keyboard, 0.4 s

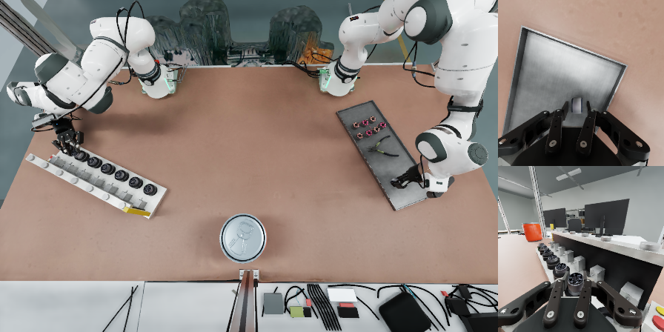R -878 858 381, 44 23 -87, -89 0 -45, 36. L 696 910 239, 0 100 0, -77 0 -63, 43. Camera 943, -2 94 33, 100 2 0

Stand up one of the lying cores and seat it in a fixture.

R> a1 f8 s1 x36 L> w1
